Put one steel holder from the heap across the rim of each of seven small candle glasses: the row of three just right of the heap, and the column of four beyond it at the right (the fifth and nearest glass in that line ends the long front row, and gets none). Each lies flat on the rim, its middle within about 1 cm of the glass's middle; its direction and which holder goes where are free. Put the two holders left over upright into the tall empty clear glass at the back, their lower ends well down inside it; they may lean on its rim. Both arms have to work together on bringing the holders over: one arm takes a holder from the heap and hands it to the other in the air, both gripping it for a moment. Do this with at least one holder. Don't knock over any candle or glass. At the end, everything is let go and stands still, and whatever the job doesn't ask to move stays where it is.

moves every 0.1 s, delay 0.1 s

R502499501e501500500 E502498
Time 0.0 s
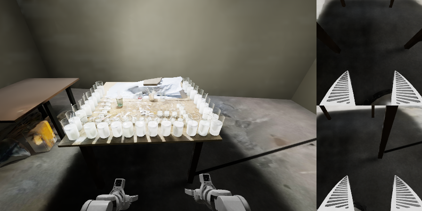C530 R559713355499584553600502500119e553611231 L455718346505587550600496498119e440611229 E500530

R506497503e505501501
R512494506501501500500e512502502
R520489510502502501500e518502503
R528484513e523502504
R532480515502501500500e528502506
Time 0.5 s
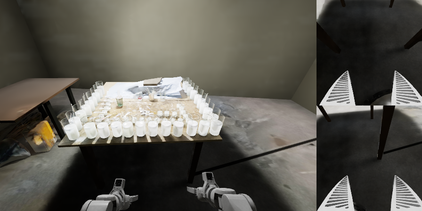C530 R564710357498584554600503499119e558611232 L455718346505587550600496498119e440611229 E500530

R534474518503501500500e533501507
R536469520503500500500e537499508
R536463522504500500500e541497510
R534458523504499500500e544494510
R532453522504498500500e546490512
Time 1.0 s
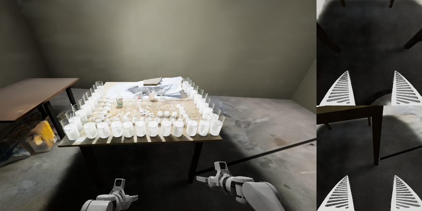C530 R579693367495581559600507499119e578610236 L455718346505587550600496498119e440611229 E500530

R529447522504497500500e547487514
R524443520503495499500e548483515
R518440518503494499500e548478516
R512438515503493498500e547474516
R506438509502491498500e544471516
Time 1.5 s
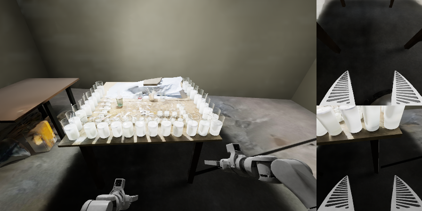C530 R587665375488577562599509508119e601601242 L455718346505587550600496498119e440611229 E500530

R500438504501490497500e542467516
R495441499500490497500e539464516
R492444495500489496500e536462515
R489448490499489495500e532461514
R486454484498489495500e528460513
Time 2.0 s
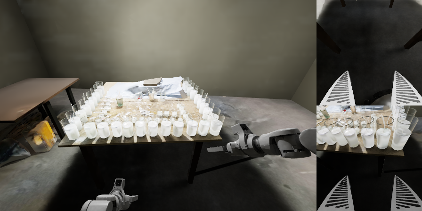C530 R581636372479578558596507526119e619584249 L455718346505587550600496498119e440611229 E500530

R486458482498489495500e524460511
R485464479497490494500e520461510
R486470477497490494500e516463510
R488473478497491494500e513466508
R488480477496492495500e510469507
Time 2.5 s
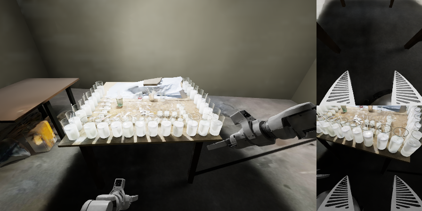C530 R572621362475583551591502541119e629567254 L455718346505587550600496498119e440611229 E500530

R492483480497493495500e508473505
R494487483498495496500e505479503
R496491488499496497500e504485502
R498497492498498498500e502491501
R499500495e501496501
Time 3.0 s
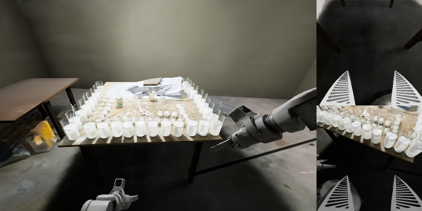C530 R568614353475586544587499550119e632557256 L455718346505587550600496498119e440611229 E500530

R501498500
hold
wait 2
L498500501e499500501
L494498503e495499501
L487494506501499500500e489499502
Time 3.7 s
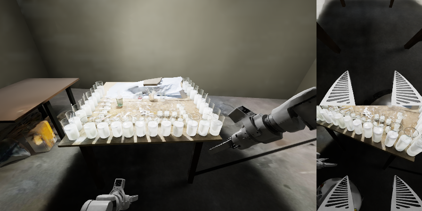C530 R568614352476587544586499550119e632556256 L454718346505587550600496498119e438610229 E500530

L480490509501498499500e483497503
L472487512502498500500e478496504
L467482516502498500500e474494505
L464477518503498500500e470492507
L462471521503499500500e466490508
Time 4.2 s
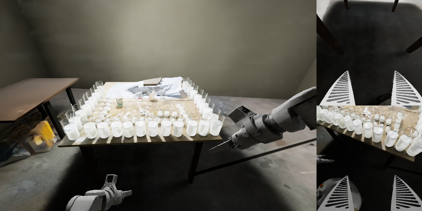C530 R568614352476587544586499550119e632556256 L442711351505585553600494502119e428608230 E500530

L462467522503499500500e463487509
L462460524504500500500e461483510
L464455524504501500500e460480510
L467450524504502500500e460476512
L472445523504503501500e460472513
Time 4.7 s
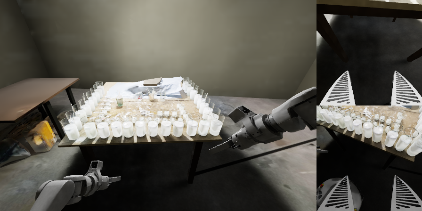C530 R568614352476587544586499550119e632556256 L427693361507582558600491501119e411600234 E500530

L477441521503505501500e461468513
L484438519503506501500e463465514
L490437516503507502500e465462513
L496437510502509502500e468459512
L501438505501509502500e471457512
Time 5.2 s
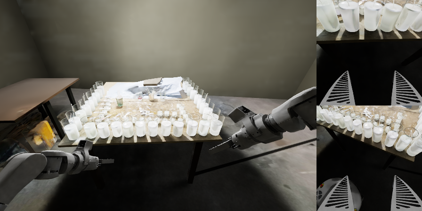C530 R568614352476587544586499550119e632556256 L421663369514578561599489491119e393584239 E500530

L506441500501510503500e475455511
L510444496500511504500e478454510
L513449490499511505500e482455510
L514453487499511505500e486456508
L516459482498511505500e489457507
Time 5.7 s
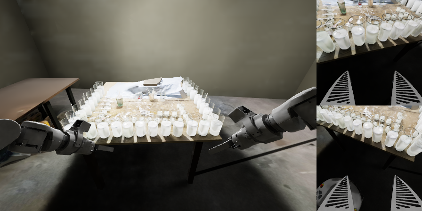C530 R568614352476587544586499550119e632556256 L428635367522579557596492473119e381562244 E500530

L516465479497510506500e492459507
L515470478497510506500e495462506
L513473480497509505500e497465504
L512479480497508505500e499470503
L508483482498507505500e500474502
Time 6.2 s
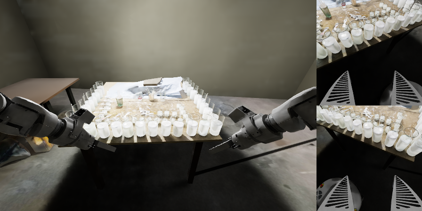C530 R568614352476587544586499550119e632556256 L438620355526584548590497457119e378543247 E500530

L507487485498505504500e500480501
L506493486498504503500e501486501
L501494494499502502500e501491500
L501499496e500496500
hold
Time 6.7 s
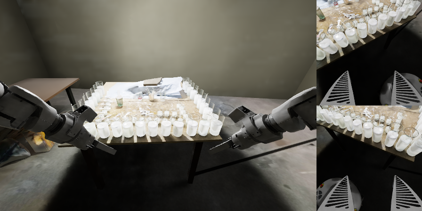C530 R568614352476587544586499550119e632556256 L441615349525586544587499451119e378535248 E500530

hold
hold
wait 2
R500500500500500500460 L499500500500500500460
R500500501500500500460 L499500500500500500460
R500500500500500500460 L499500501500500500460
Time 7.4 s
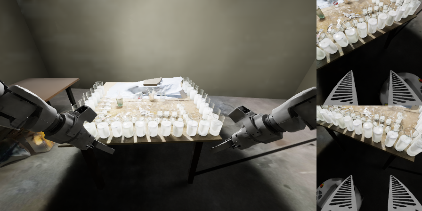C530 R568614352476587544586499550087e632556256 L441615349525587543587499451087e378535248 E500530

R500500500500500500460 L499499501501500500460
R500501500500499500468 L500500501501500500469
R500500500500499500491 L500502500500500500493
hold
hold
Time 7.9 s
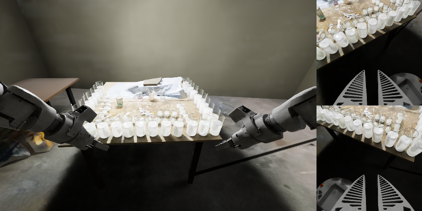C530 R568614352476587544586499551032e632556257 L441615349525586544587500451032e378536248 E500530

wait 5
B505500499
B510501499
B515501500
B519502500
B521502500
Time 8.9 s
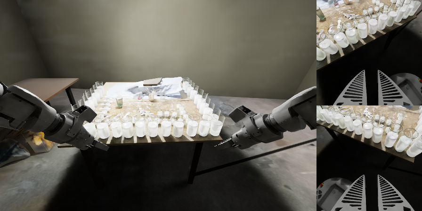C530 R570616356475587543586499551032e634558261 L443617353525586544587500451032e380539251 E500530

B522503500
B522503500
B522503500
B522504500
B522504500
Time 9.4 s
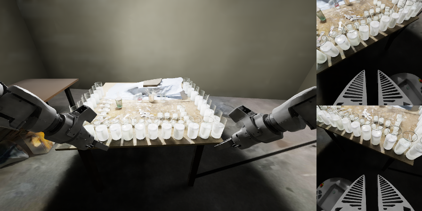C530 R569607353476587544586499550032e633549257 L442608351525586544587500450032e379530249 E500530

B522504500
B522504500
B522503500
B522503500
B522503500
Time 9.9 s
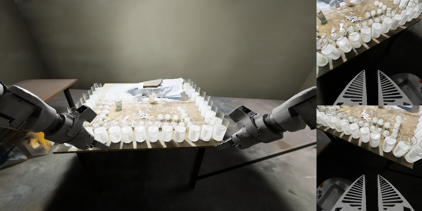C530 R568612353476587544586499550032e631554256 L441613350525586544587500450032e377534249 E500530

B522503500
B522504500
B522504500
B522504500
B523504500
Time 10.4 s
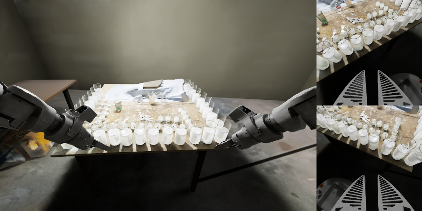C530 R567614352476587544586499550032e631556256 L440615350525586544587500450032e377536249 E500530

B523503500
B523503500
B522503500
B522503500
B522504500
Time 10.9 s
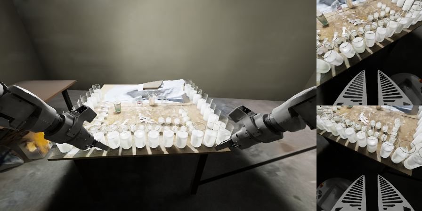C530 R570614353476587544587499550032e633556257 L442615351526586544587500450032e379536250 E500530

B522504500
B522504500
B522504500
B522503500
B522503500
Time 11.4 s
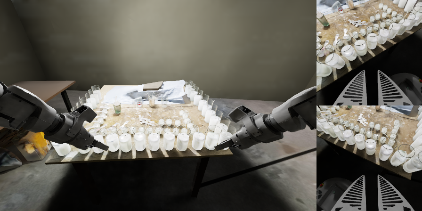C530 R569610351476587544586499551032e633552256 L442611349525586544587500451032e379533247 E500530

B522503500
B522503500
B522504500
B523504500
B523504500
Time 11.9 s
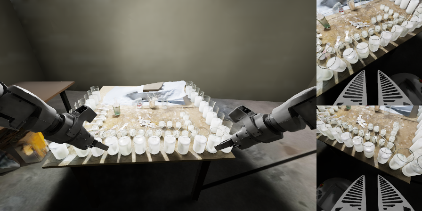C530 R568614355476587544586499551032e632556259 L441615352525586544587500450032e378536251 E500530

B523504500
B522503500
B522503500
B522503500
B522504500
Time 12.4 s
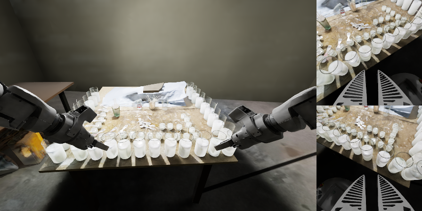C529 R572609358475587543586499552032e636551263 L444610354525586544587500451032e383532252 E500530

B522504500
B522504500
B522504500
B522503500
B522503500
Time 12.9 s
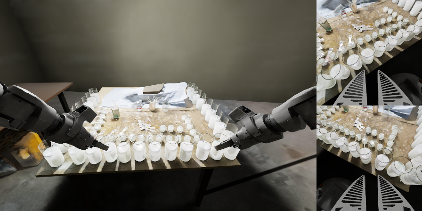C530 R568614355476587543586499551032e632556259 L441615351525586544587500451032e379536250 E500530

B522503500
B523503500
B523504500
B523504500
B522504500
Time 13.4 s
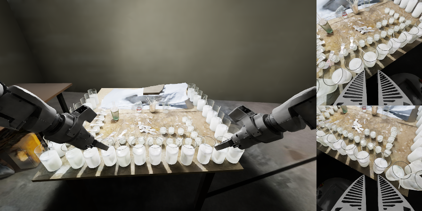C530 R567613353476587544586499551032e631555257 L440614350525586544587500451032e377535249 E500530

B522504500
B522503500
B522503500
B522503500
B522504500
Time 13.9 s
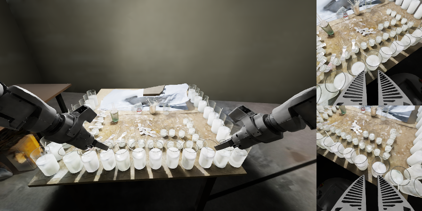C530 R568614353476587544586499551032e631556257 L440615350525586544587500451032e378536248 E500530

B522504500
B522504500
B522504500
B523503500
B523503500
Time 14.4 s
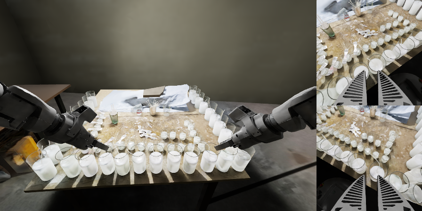C530 R569612353476587544586499550032e632554257 L441613351525586544587500450032e378535249 E500530

B523503500
B522503500
B522504500
B522504500
B522504500
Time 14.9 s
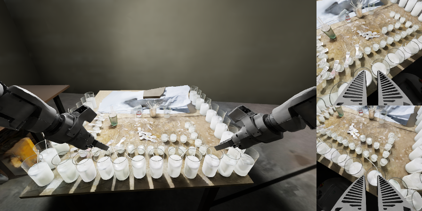C531 R570615353476587544587499550032e633557257 L442616351526586544587500450032e379537250 E500530

B522504500
B522503500
B522503500
B522503500
B522503500
